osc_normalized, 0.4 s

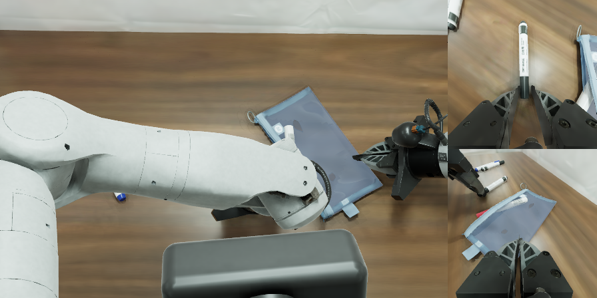R 379 -235 32, 33 63 -70, 89 -46 0, 0. L 338 -24 14, 30 18 -94, 52 -85 0, 25. Camera -5 27 966, 41 -3 -91, -8 -100 0

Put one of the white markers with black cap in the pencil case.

[0.000, 0.000, 0.000, 0.000, 0.000, 0.000, 1.00, -0.003, -0.002, -0.002, -0.001, 0.003, 0.000, 0.46]
